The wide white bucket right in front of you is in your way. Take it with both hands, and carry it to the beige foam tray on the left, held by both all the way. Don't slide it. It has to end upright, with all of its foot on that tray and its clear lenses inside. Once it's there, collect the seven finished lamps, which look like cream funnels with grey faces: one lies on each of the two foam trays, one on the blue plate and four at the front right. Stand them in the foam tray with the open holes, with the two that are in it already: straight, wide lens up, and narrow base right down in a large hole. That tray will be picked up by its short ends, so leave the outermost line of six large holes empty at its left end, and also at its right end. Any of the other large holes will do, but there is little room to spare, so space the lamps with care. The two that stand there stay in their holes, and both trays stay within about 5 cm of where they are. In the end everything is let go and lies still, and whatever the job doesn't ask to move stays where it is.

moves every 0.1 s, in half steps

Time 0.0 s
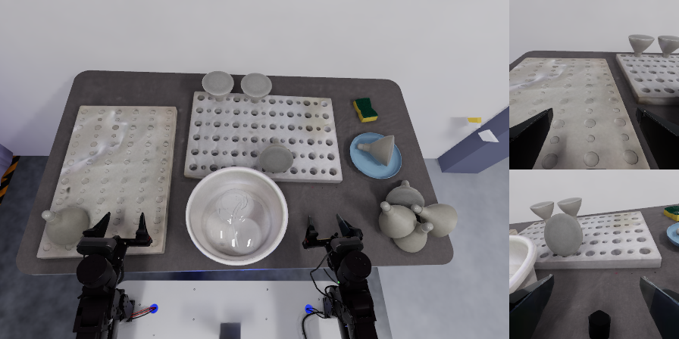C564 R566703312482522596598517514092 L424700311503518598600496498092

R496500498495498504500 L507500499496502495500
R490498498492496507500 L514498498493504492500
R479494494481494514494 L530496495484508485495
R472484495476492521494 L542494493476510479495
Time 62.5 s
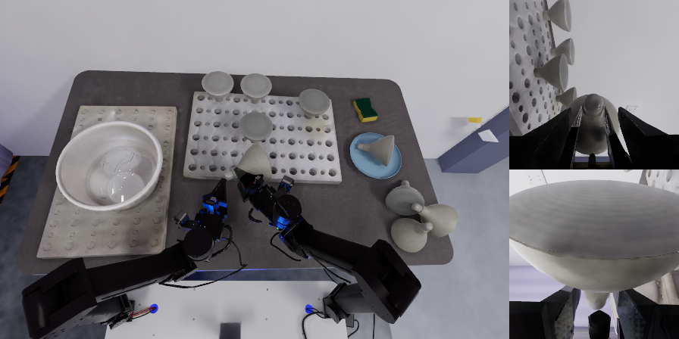C564 R498681336431499572497600499033 L491678325525500597500400500052

R529518530506500473490 L479498467500514500500
R538526541507500462490 L480502475500518500500
R545532545507502457490 L481502482500522500500
R547534544507500454490 L482502486500524500500
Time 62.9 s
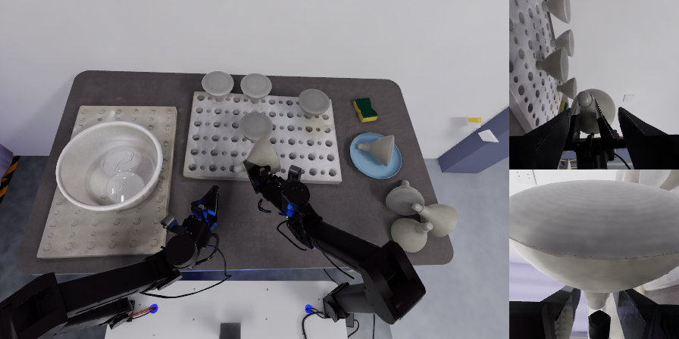C564 R506685344433510573519598504033 L487678321536500593499400500052

R548536546509500452490 L482502489500524500506
R548534546509500452490 L484502490500526503506
R548536546507498454490 L484500490500526500500
R548536546507498454490 L486502491500526500500
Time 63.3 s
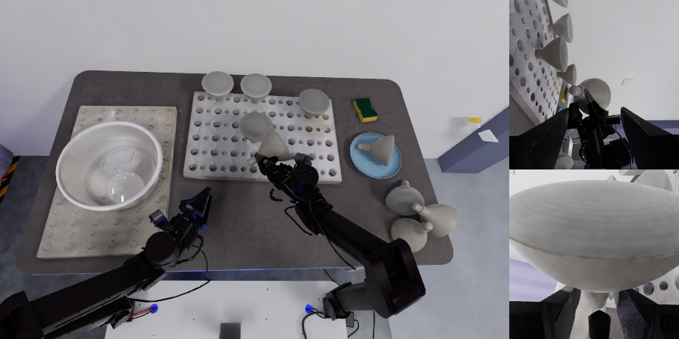C564 R516690353437524574545589509033 L483678319550500587499400500058

R549536547507500454490 L486502491500524500500
R549534547507500454490 L486500491500524500500
R551534546507500454490 L489500491500520500500
R551534546509500452490 L492500491500518500500
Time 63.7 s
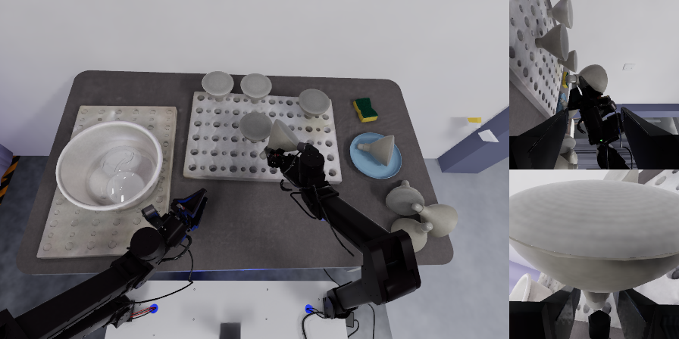C564 R526695362446536576568572514033 L480679318561500580500400501058

R552534547509500452490 L493498492500514500500
R556534549507502454490 L495496494502510499500
R556532549507502454490 L497496497502506499500
R555532548507502454490 L497496500502502499505
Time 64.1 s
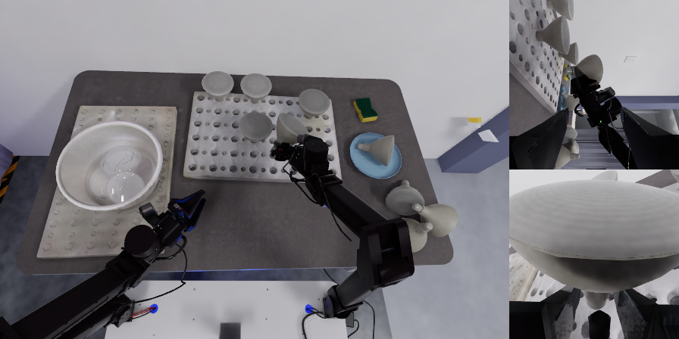C564 R535700372457546578585550518033 L479679317565501576500400501059

R555532548507502454490 L497494500
R556532549507502454490 L499494498
R558530548507502454490 L499494498
R557530546507502454490 L497496500
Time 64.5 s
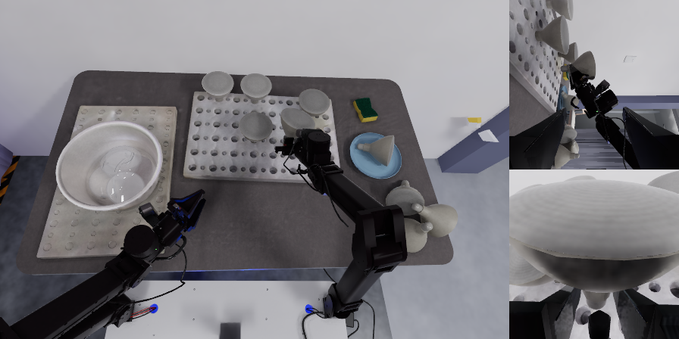C564 R545705381471551581595523520033 L479679317565501576500400501062

R536520529505502469490 L500496500
R525524526501502477490 L500496500
R519526528503502482490 L500496500
R522530528503504482490
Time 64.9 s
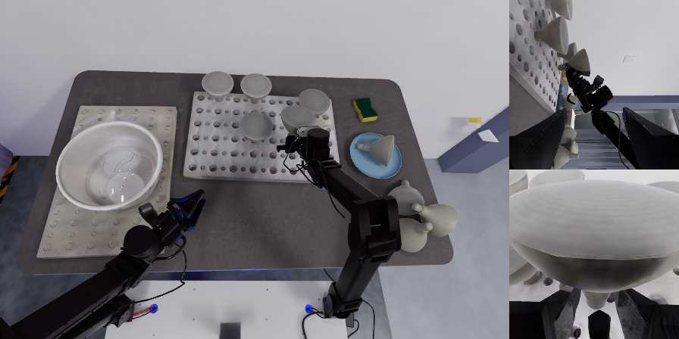C564 R550709386478553582597508521033 L479678317565500576500400501062

R521524527502504485490
R515514524504502489490
R510512518502502493490
R506514513
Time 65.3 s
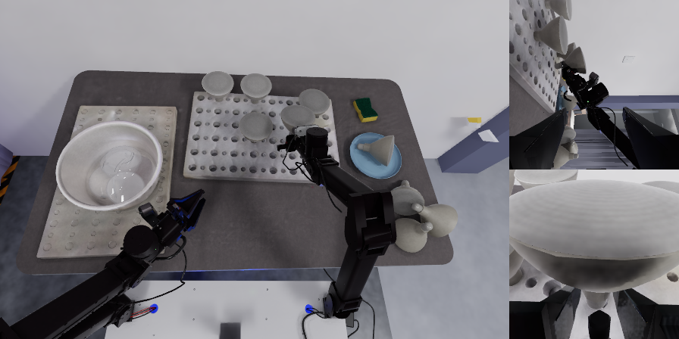C564 R551712389481553582598502521033 L479678317565500576499400500062

R505516512
R503516513
R503514513
R504512510502502499490
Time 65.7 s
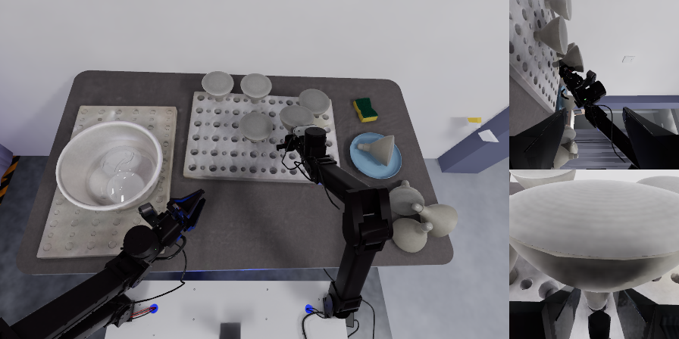C564 R551714391482554582598501521033 L479678317565500576499400500062

R504508507
R504504505
R505504503
R505504503
R505504503
R505504503
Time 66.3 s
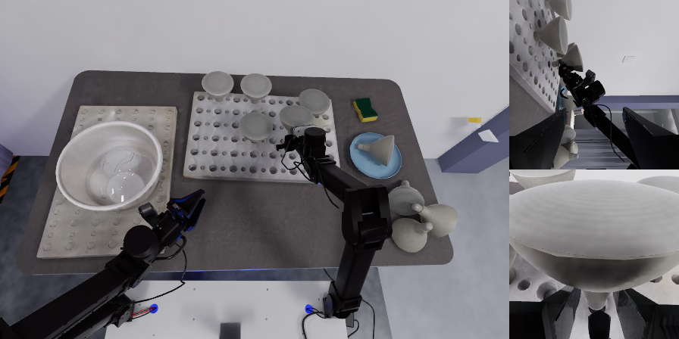C564 R551715392482553583598501521033 L479678317565500576499400500062

R504502502
hold
hold
hold
R500510497499502498490
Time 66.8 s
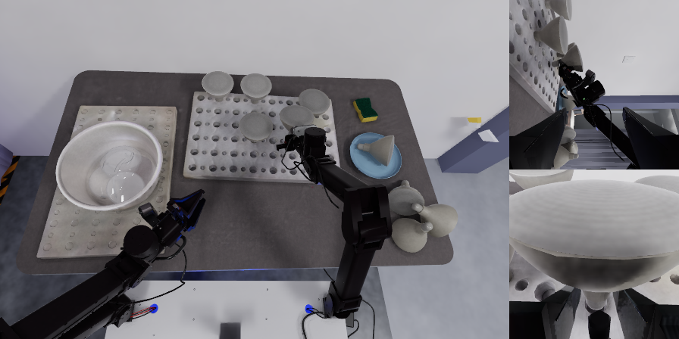C564 R552715392483553583598500520033 L479678317565500576500400500062

R500518494
R499524496
R498526494
R497522497
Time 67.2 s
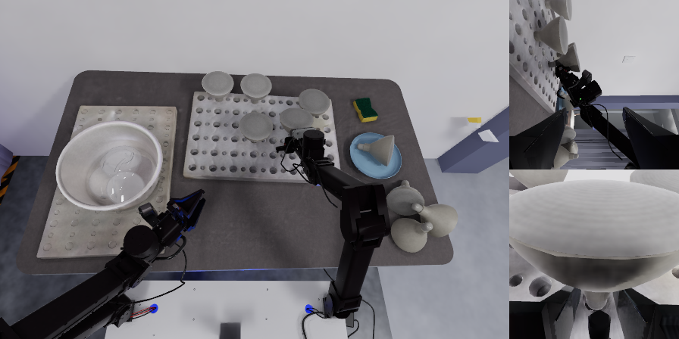C564 R552719392484553583598500519033 L479678317565500576500400500062

R496518498503498500490
R496514498
R498514494504498502490
R499516493508500501490
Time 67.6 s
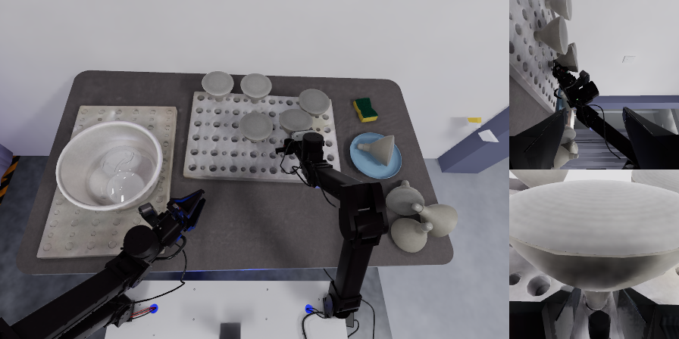C564 R552720392483550585598500520033 L479678317565500576500400500062

R499512493521500503490
R501510492529500506490
R499506493525500504490
R499502496520498504490
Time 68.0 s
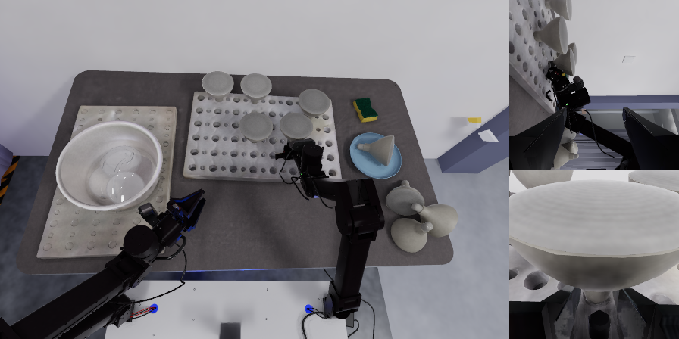C564 R552723391482537591598499519033 L479678317565500576500400500062

R499498496510498502490
hold
hold
hold
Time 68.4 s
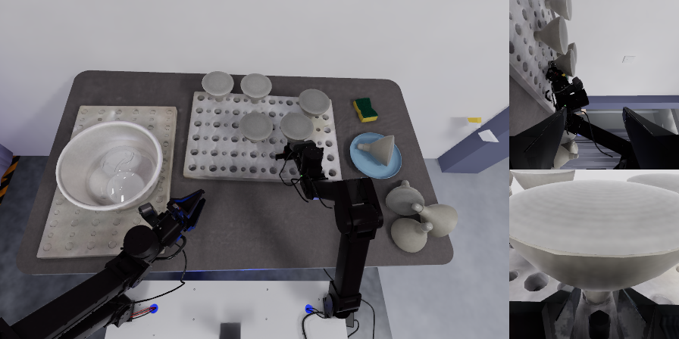C564 R552722391482534592598499519033 L479678317565500576500400500062

hold
hold
hold
hold
R500498500501500502522
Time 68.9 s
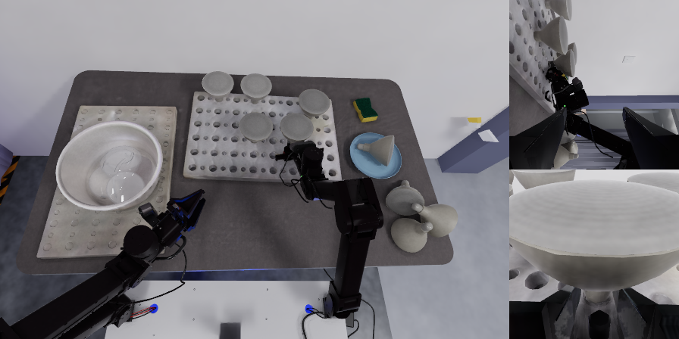C564 R552722390482534592598499520034 L479678317565500576500400500062

R500500500500500500522
R500500500500500500518
hold
R499508498
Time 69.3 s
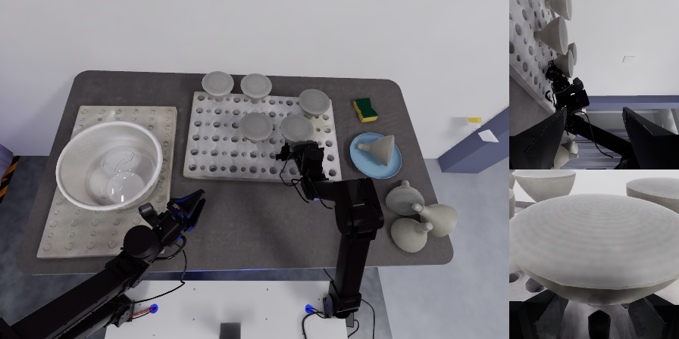C564 R552721391482533593598499520053 L479678317565500576500400500062

R499508498
R499508498
R499506498
R500506500
R502500485
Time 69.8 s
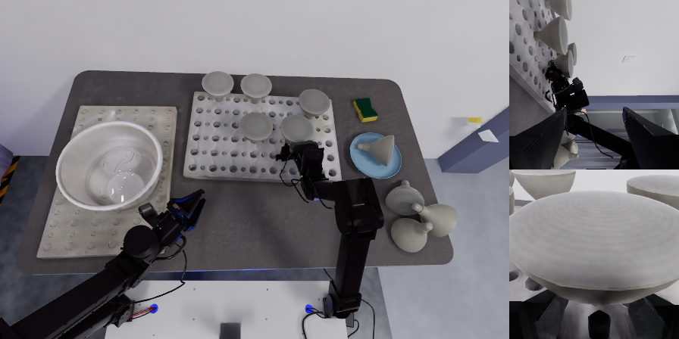C564 R552722390482534592598499520054 L479678317565500576500400500062

R506494468
R510480448
R513468438502500499500
R512468447
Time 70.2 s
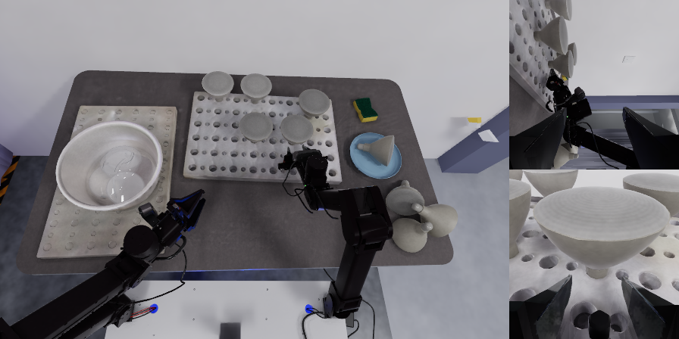C564 R554720380482535592598499520054 L479678317565500576500400500062

R526474451499502493500
R542478447494504487500
R546480449491504484500
R551486452488504481500
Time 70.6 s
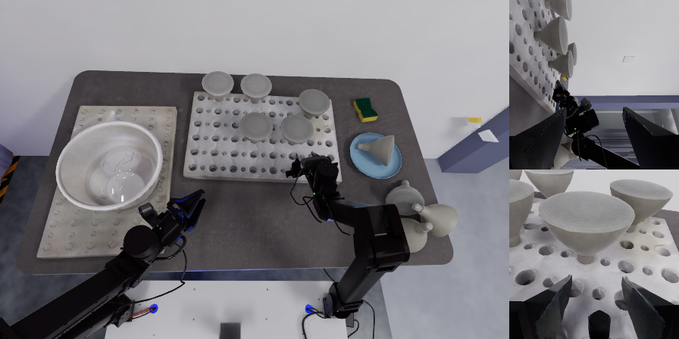C564 R561715370486540591598493518054 L479678317565500576500400500062

R561492454485506476500
R559492459483506475500
R561494457483506475500
R563494453482506473500
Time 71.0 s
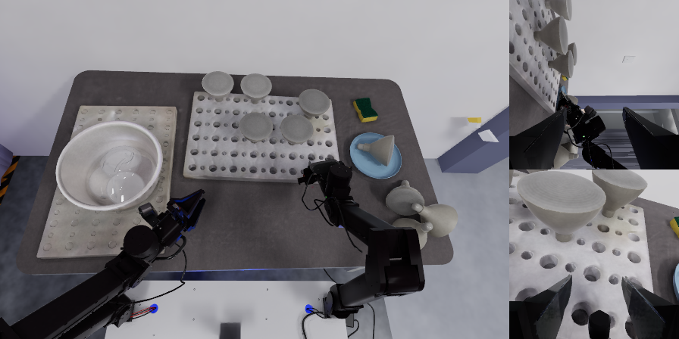C564 R572712362496549587596479517054 L479678317565500576500400500062

R561494457483506475500
R560492456483506475500
R563492453482506473500
R560492456483506475500
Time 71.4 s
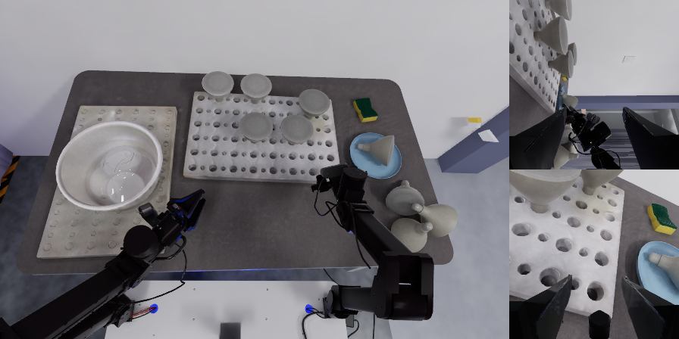C564 R583710354507558581592466516054 L479678317565500576500400500062

R560492456483506475500
R563490453483506475500
R561488457485504476500
R561486457483504475505
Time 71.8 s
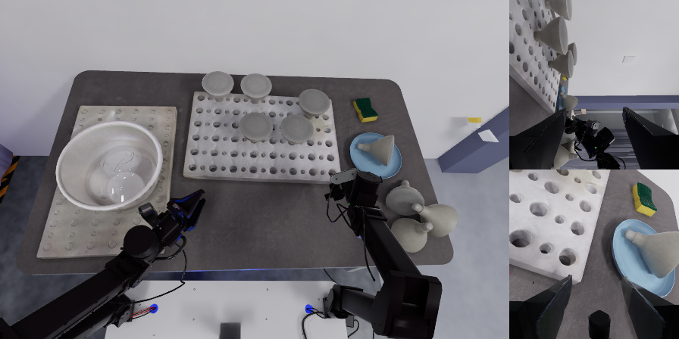C564 R595708346519564574587454518055 L479678317565500576500400500062

R561484457483504475505
R559482459486506475500
R558482457486506475500
R562482456485506473500
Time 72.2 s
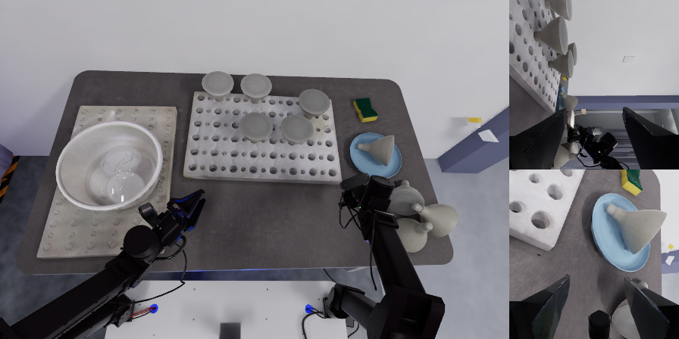C564 R606706337532567567579442520058 L479678317565500576500400500062

R559482459485504476500
R559480459485504476500
R561478457485504473500
R558480460486504475500
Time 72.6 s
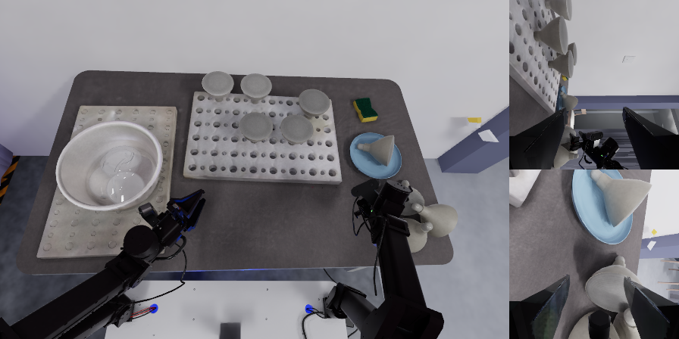C564 R618703329545568558570433524058 L479678317565500576500400500062

R558480460486504475500
R561478457485506473500
R559478459486506475500
R553482464486504478500
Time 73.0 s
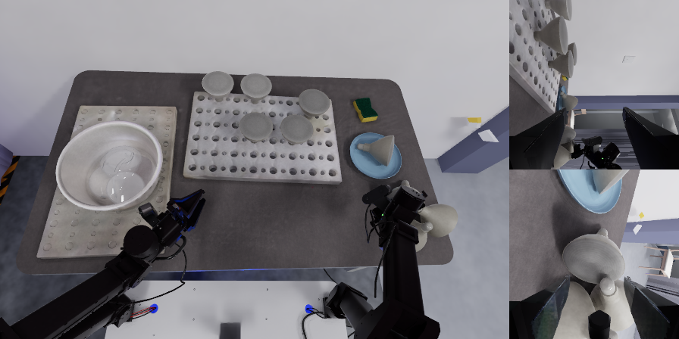C564 R629701321557566550561426529058 L479678317565500576500400500062

R547486472488502481500
R540486479493502483500
R534486484495502486500
R528490486495502488500
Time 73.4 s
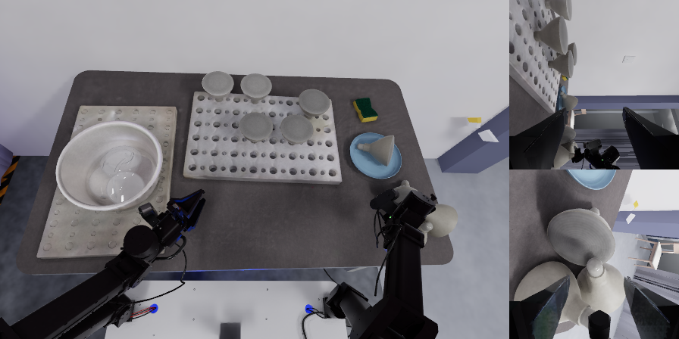C564 R636699317563563545554423533058 L479678317565500576500400500062

R519492491498502491500
R513496499
R512500505
R512504505
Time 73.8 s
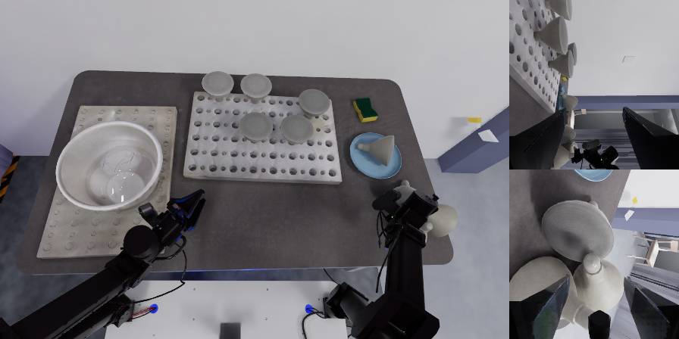C564 R638700317565562543552422534058 L479678317565500576500400500062

R512502505
R514502507
R509500508503500497500
R504496505
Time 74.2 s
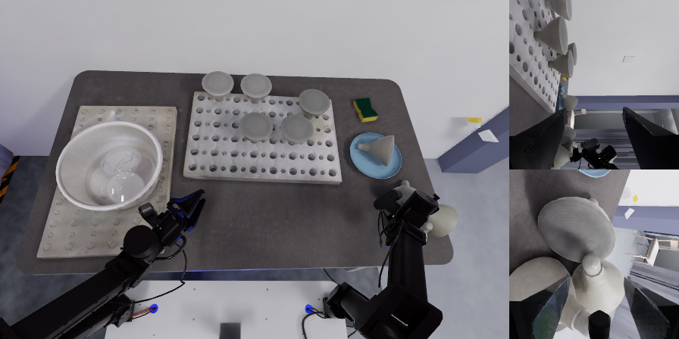C564 R640702318566562543552422534058 L479678317565500576500400500062

R503492503
R501494502
R501494502
R501494502
R500496500
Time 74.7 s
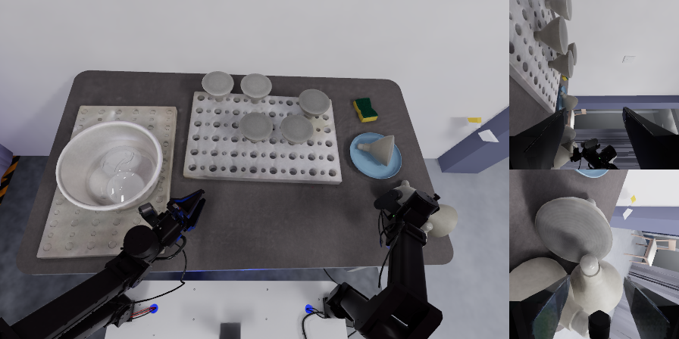C564 R641701318566561543551421534058 L479678317565500576500400500062

hold
hold
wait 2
R503504503497504497500
R505508506493508492500
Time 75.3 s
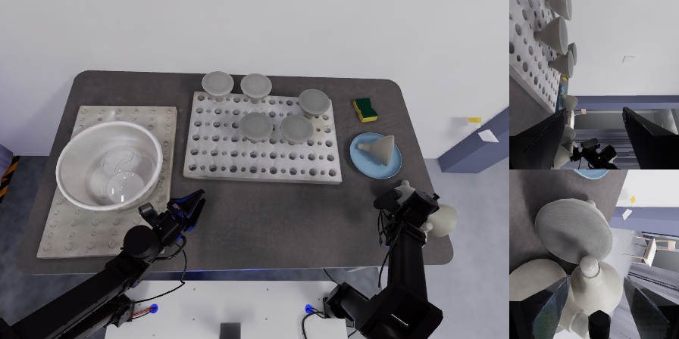C564 R640702319567561543551421534058 L479678317565500576500400500062

R511520509485516486491
R516526512482524479491
R522524513484524479488
R526516512487522479493
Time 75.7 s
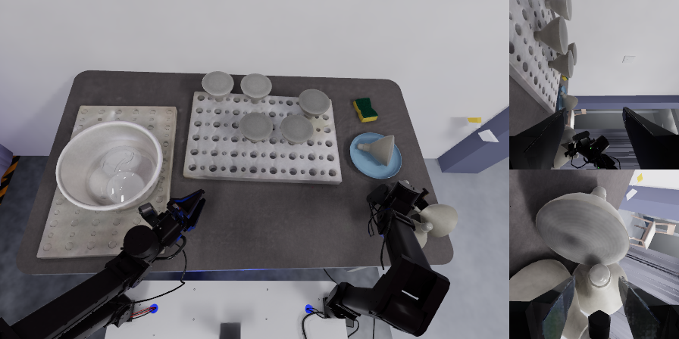C564 R643708321577558527546420539045 L479678317565500576500400500062

R528510510494514487493
R529510509499506493500
R521502506
R510498505
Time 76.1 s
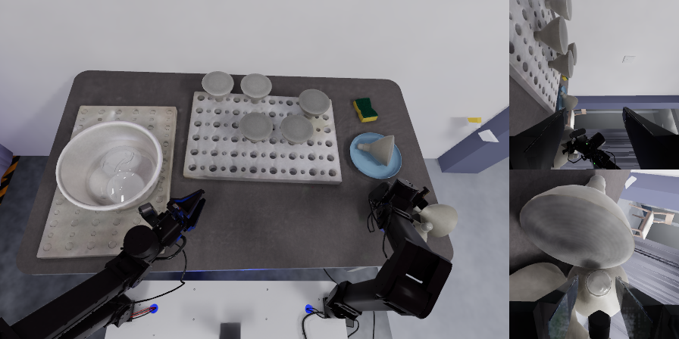C564 R647710322580555523545419538040 L479678317565500576500400500062

R503496503500500500460
R501498502500500500460
R501500502499500498475
R501500502499500498477
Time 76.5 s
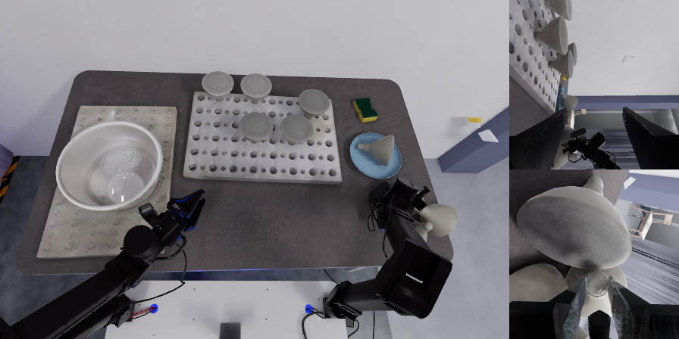C564 R647710322580555523545419538023 L479678317565500576500400500062

R500498500500500500477
R500498500500500500477
R500484500
R500468500
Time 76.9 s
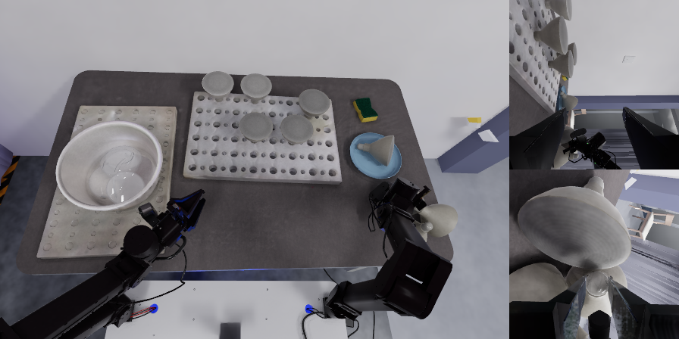C564 R647709322580556523545419538023 L479678317565500576500400500062

R502442499
R502424499
R500432497
R502448496
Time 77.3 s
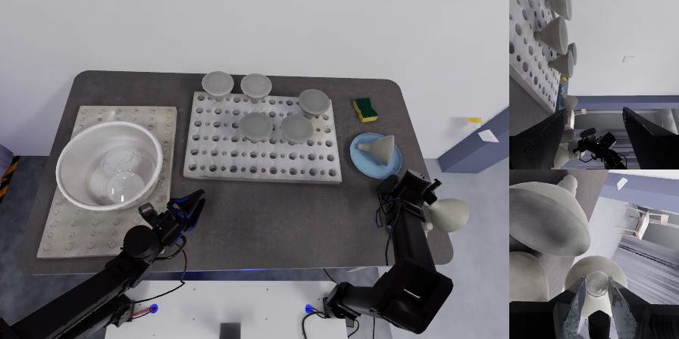C564 R647697323580555524545419538023 L479678317565500576500400500062

R500474494
R500488497
R502494499
R503492500
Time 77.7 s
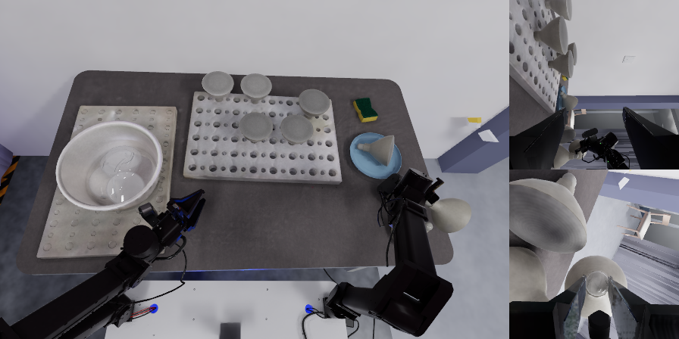C564 R647695322579556524545420539023 L479678317565500576500400500062

R503492500
R503492500
R503492500
R503494500
R503494500
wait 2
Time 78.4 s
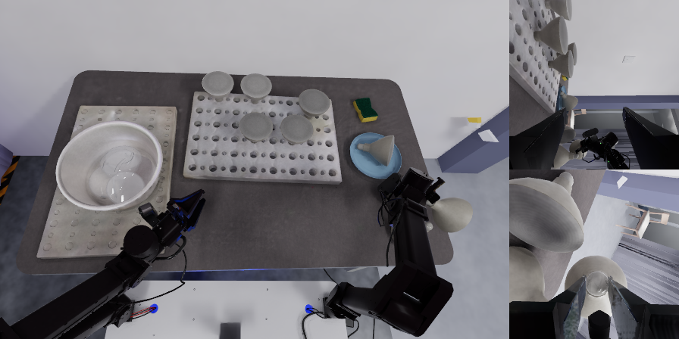C564 R647695322580555523545419538023 L479678317565500576500400500062

hold
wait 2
R497484503504500502490
R492466507510500502490
R481432512519498507490
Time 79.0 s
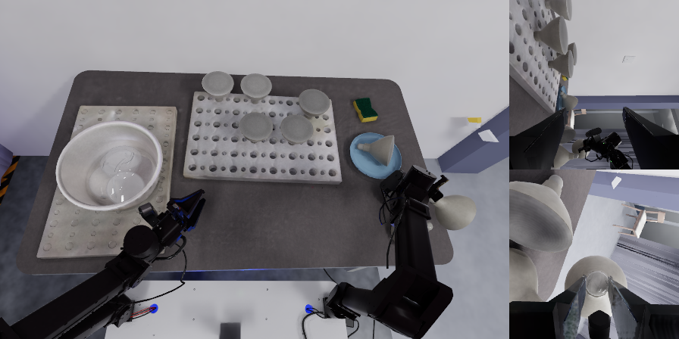C564 R646689323580554526545417534023 L479678317565500576500400500062

R472412517528498510490
R451424517533496514490
R432450514536496517490
R423484509534496518490
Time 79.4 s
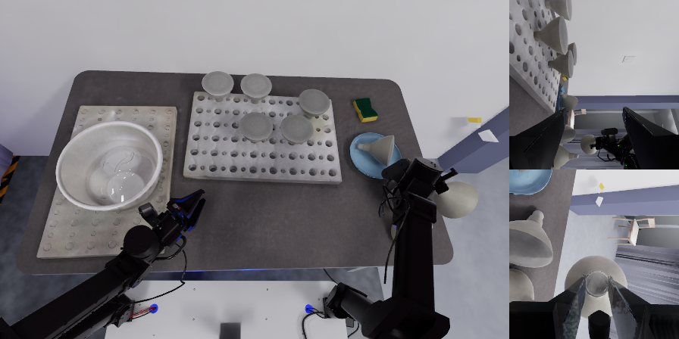C564 R637674326577551539549414515024 L479678317565500576500400500062

R422498505534498518490
R440508502524498516490
R443510499522500516490
R433510500526498517490
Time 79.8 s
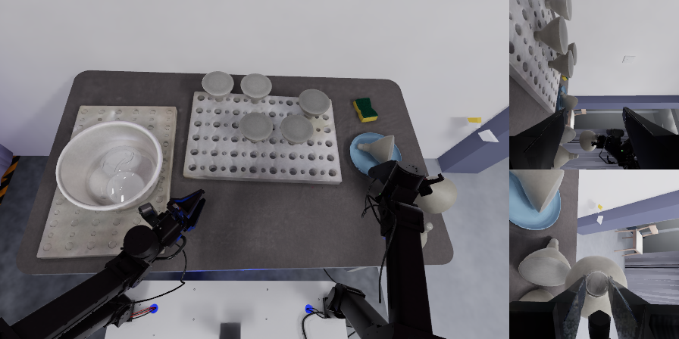C564 R624673327571549550557418500024 L479678317565500576500400500062

R442510500522498516490
R443510499523500517490
R435510499526500517490
R443510499522500516490
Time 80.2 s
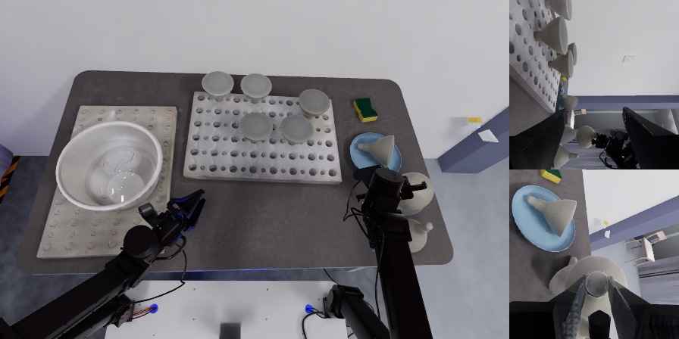C564 R611674328565547560565425488024 L479678317565500576500400500062

R443508499523500517490
R435508499526500520490
R443506499521498518490
R446506499520500520490
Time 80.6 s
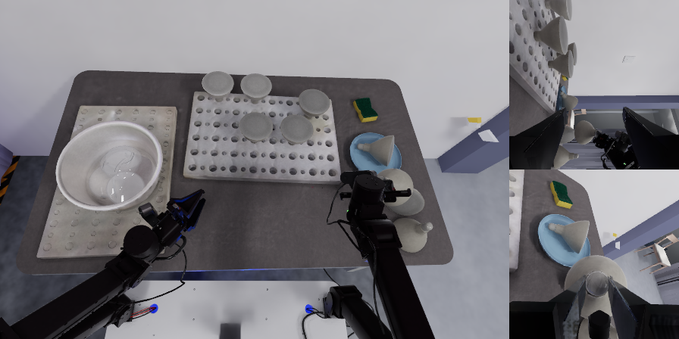C564 R600673328559544568573435479024 L479678317565500576500400500062

R438508499521500521490
R446510496517498520490
R446510496517500520490
R438508496521500521490
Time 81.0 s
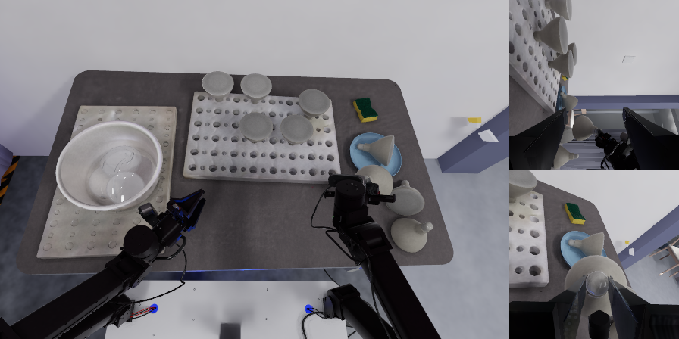C564 R587674328552541575581448473024 L479678317565500576500400500062

R448510498517498520490
R449506499518500521490
R438504499520498525490
R448506501516498521490
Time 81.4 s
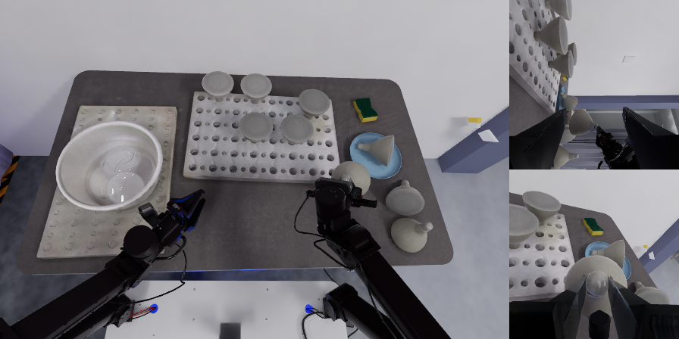C564 R575674329543538582588464470024 L479678317565500576500400500062

R449508499514498522490
R439506500517498525490
R449506499514498522490
R449506499515498524490
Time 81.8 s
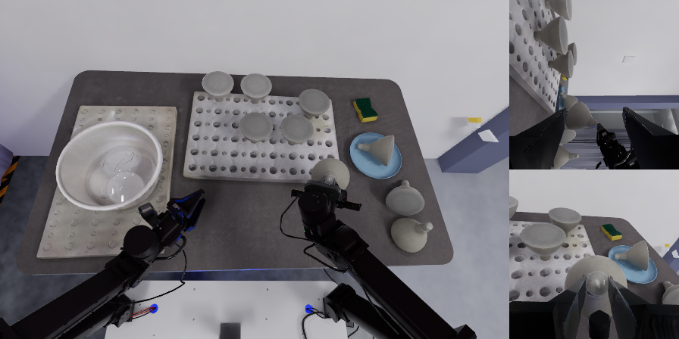C564 R564675329535536587594481470024 L479678317565500576500400500062

R441504499520498525490
R448506501514498522490
R449504499513498524490
R439502500514496528490
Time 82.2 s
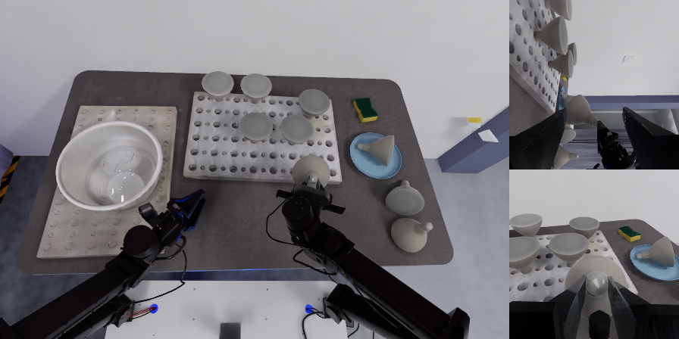C564 R552676329526532591596499473024 L479678317565500576500400500062

R450502501510496523490
R449500502511496525490
R438500502514494531490
R450498501511496525490
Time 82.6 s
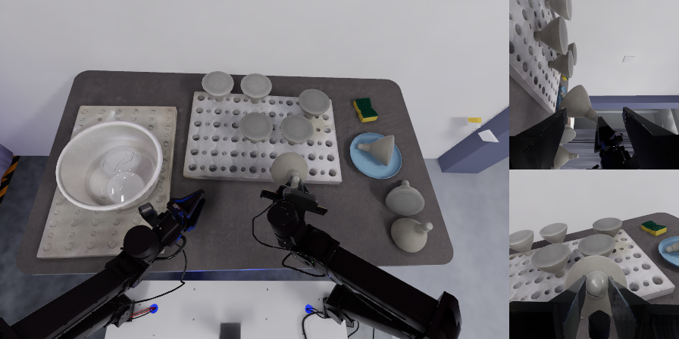C564 R540677329517529594596517478024 L479678317565500576500400500062

R454500503510494526490
R449502502514494531490
R439504503513490539490
R442506500509486540490
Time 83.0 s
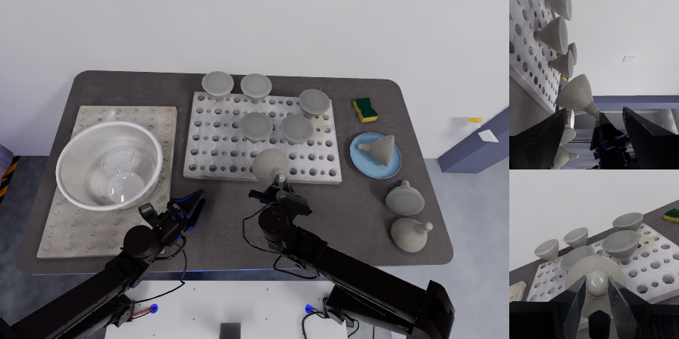C564 R530676330507524597591539484024 L479678317565500576500400500062

R446506502507484542490
R449508502506484540490
R452510503507484539490
R453508501507484539490
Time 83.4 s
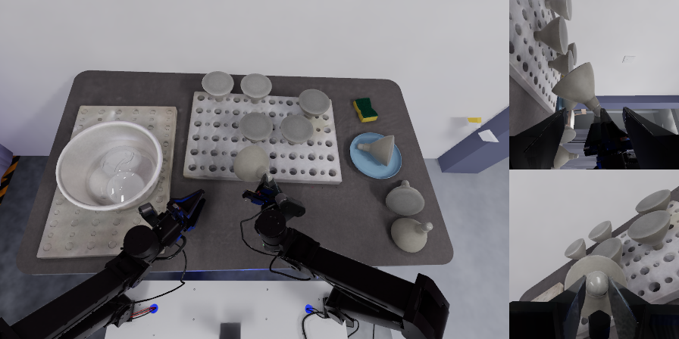C564 R521677331493518598578562494024 L479678317565500576500400500062

R453506501503482540490
R456504501502482541490
R460508500499480541490
R463510500497480540490
